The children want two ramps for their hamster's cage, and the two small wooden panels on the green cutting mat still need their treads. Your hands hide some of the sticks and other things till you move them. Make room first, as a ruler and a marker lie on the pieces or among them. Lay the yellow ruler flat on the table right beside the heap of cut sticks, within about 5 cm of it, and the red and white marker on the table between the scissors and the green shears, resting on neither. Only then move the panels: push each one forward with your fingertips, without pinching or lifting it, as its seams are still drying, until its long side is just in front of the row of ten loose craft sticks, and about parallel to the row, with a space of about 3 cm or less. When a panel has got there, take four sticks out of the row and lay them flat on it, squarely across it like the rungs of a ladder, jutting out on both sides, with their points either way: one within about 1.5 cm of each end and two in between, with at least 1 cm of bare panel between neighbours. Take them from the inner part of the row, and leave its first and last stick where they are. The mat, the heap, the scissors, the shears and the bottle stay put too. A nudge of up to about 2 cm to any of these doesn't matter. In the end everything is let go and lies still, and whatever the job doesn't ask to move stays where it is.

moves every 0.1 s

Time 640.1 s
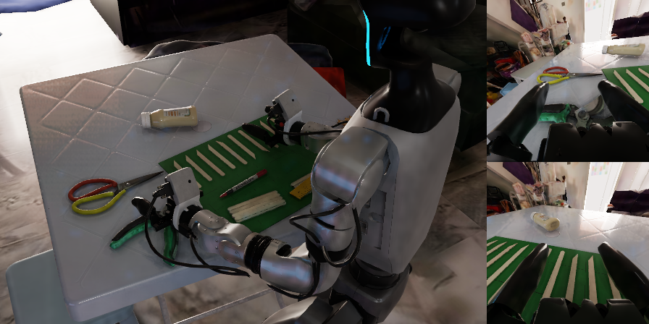C540 R505675498426517565566501575071e576660439 L454673435430513570571518568072e522658376

R507499495499493496469 L506499504496507496460
R515498491498486493469 L512499508491514492460
R519495487496481491481 L516498511488518489468
R518494486495480491500 L518499512487519488487
R519494486495480491500 L519498513488519487495
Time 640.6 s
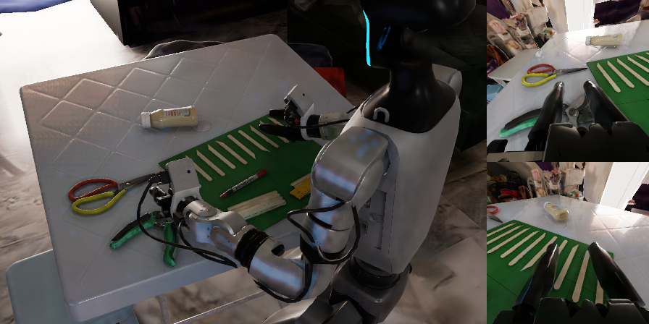C540 R512674493416528546547496588041e585659442 L459672438448532580586518549027e517656373

R521495487495480491500 L518498512488519487500
R522495487495481491500 L519499511487519487500
R522494488495481491500 L519500509487519488500
R522495487495481491500 L520501508487519487500
R522496488495481491500 L520501508487519487500
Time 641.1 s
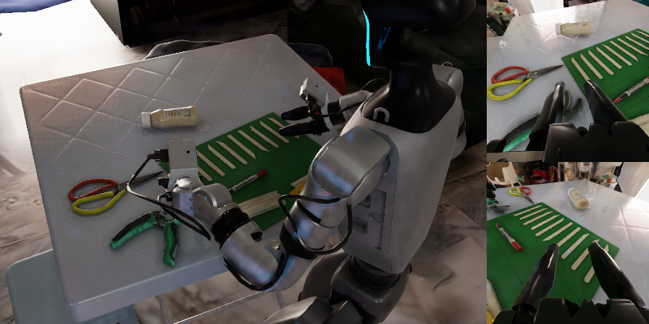C540 R521673487411543516516497599041e596653450 L467671443480553582598509518026e506651373

R522497488495482491500 L520503507487519489500
R522497489495482490500 L520505505486519491500
R523498489498482491500 L520505504487520496500
R523498489500482492500 L519504503487520500500
R523499489502482493500 L518505503488521503500
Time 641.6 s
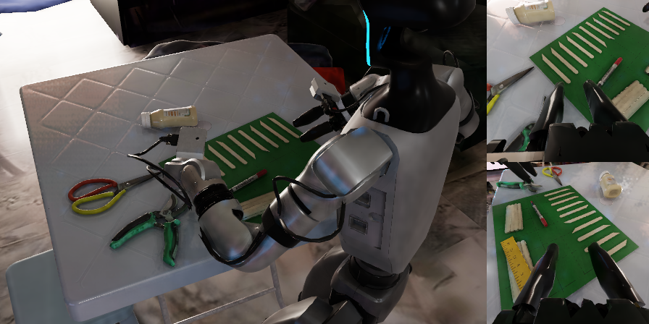C540 R530673480418556488486501599041e602646456 L478673446510569572599502485026e498644377

R522499489504481493500 L517504503489521505500
R521500489505481493500 L517505503489521505500
R521502489505480492500 L517505503489521505500
R521503489505481492500 L516505503489522506500
R522504490505481492500 L516505503489522506500
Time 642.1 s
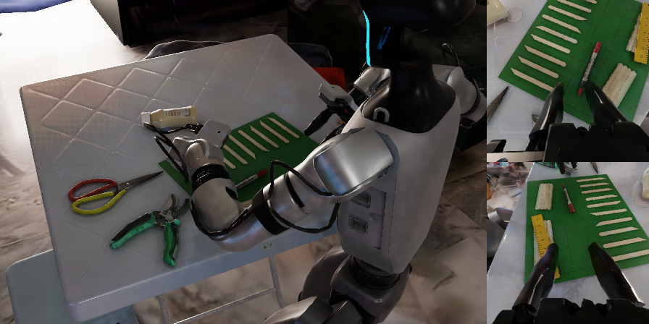C540 R538673472432565466455500589041e605639460 L487675448526580553587504451026e493639383

R522504490505481492500 L517505503489522506500
R522504490506480492500 L517504503489521505500
R520504490505482492500 L515504503489519505500
R519503492505484493500 L513503503490518505500
R513502496504489495500 L507502502493512504500
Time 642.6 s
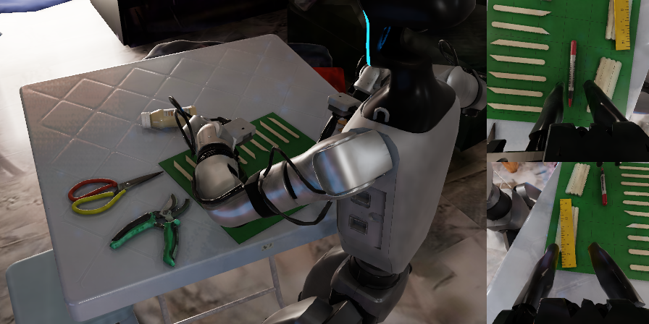C540 R545675465451573452431502573041e606635463 L496678449534589530567499426026e492635392

R509500499503493497500e502487506 L502500502496507503500
R505499503502498499500e502489505 L497498502
R502498505 L495496503e497493502
R499497504 L494495504
R500498506 L495494504
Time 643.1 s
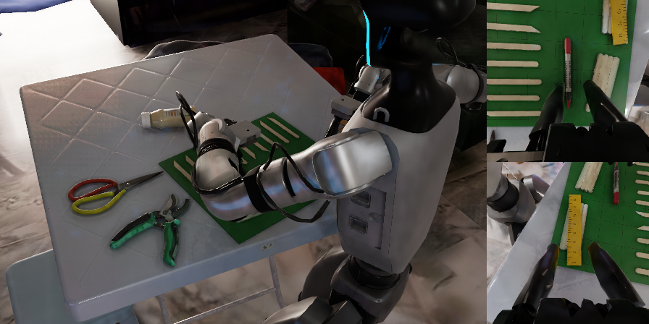C540 R547676464456575451427502568041e607633464 L497679448534591524562497422026e491633394

R500498506 L496495504502498500500
R500497506 L496495504502498500500
R500498506 L497496503
R499498504 L498497502
R500499503
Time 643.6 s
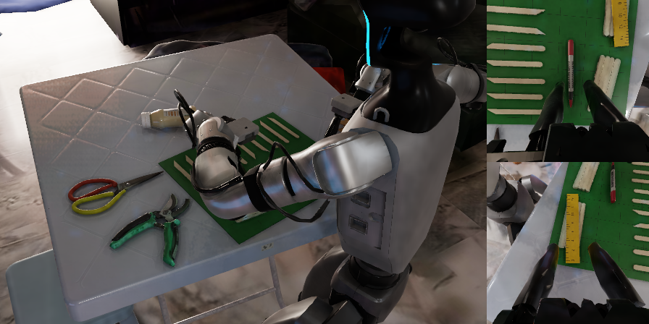C540 R548676465455575452428501570041e607632464 L496678449534591526564498423026e491633394

hold
hold
hold
hold
R502508502 L499506499499500501500
R504515504 L498511498498501502500
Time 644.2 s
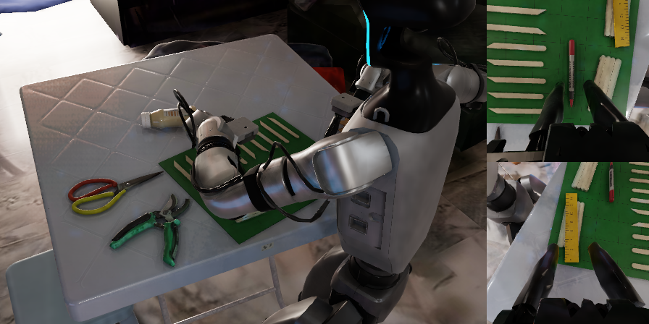C540 R548676466454575452429501570041e607633464 L496678449533591526564499423026e491633394

R504521504 L497517497497501503500
R504523503 L498520496497501504500
R503521501 L498520497497501503500
R502520500e496504501 L499520497
R501513500e497501502 L500514497
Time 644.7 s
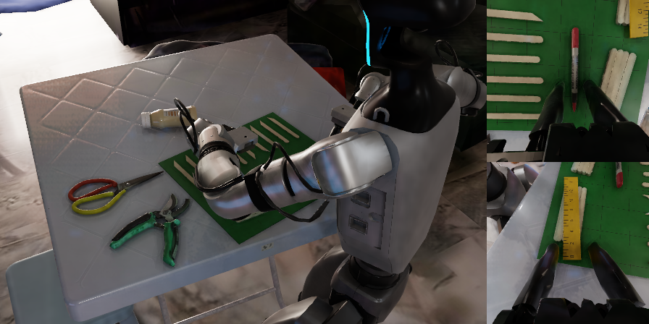C540 R548684467454575452429501570041e605636463 L495684449531592524564499423026e492634395

R501507499 L500509497
R502504499500500499460 L501505497499501500474
R502504499500500498460 L501505497499501500474
R502504499500500498473 L502504497499501500487
R502504499500500498475 L502504497499500500491
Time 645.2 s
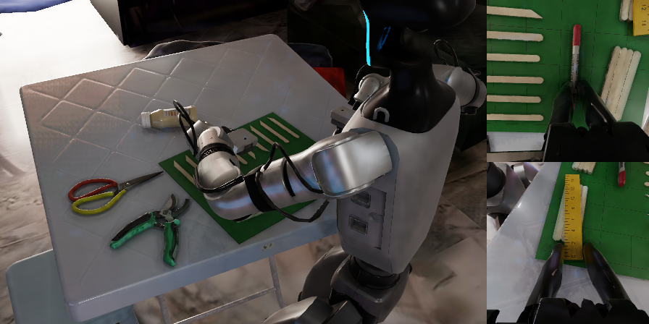C540 R548684467454575452428500570026e605636464 L495685449530592525564500423009e493635395

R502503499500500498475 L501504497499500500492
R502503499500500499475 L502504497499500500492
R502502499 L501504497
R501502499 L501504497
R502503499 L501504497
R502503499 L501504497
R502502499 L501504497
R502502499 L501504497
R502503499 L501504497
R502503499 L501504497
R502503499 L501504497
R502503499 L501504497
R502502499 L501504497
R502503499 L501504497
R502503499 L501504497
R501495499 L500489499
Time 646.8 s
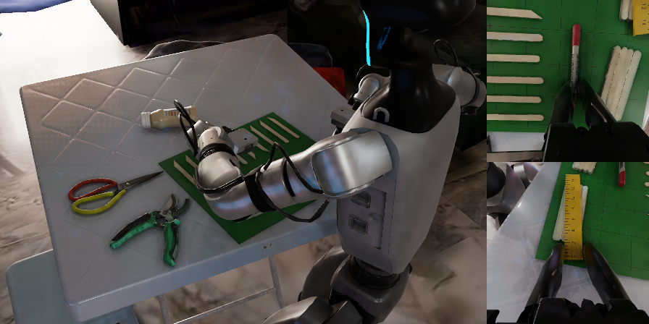C540 R548684467454575452428500569026e605636464 L495685449530592525563500423009e492635395

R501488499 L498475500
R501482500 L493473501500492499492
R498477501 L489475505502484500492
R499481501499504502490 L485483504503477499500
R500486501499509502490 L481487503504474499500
